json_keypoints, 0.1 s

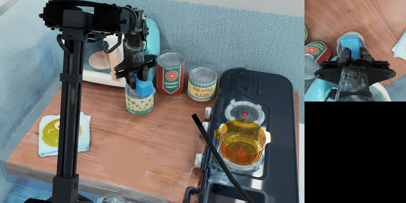R 407 53 82, 0 0 -100, -74 67 0, 19. Camera -206 -194 626, 70 24 -68, 32 -95 0
{"arm": {"points": [407.4, 52.9, 201.9, 421.3, 40.0, 81.8, 392.7, 65.8, 81.9]}}

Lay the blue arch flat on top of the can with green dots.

{"arm": {"points": [408.1, 53.5, 196.4, 415.6, 46.6, 76.4, 400.8, 60.0, 76.4]}}
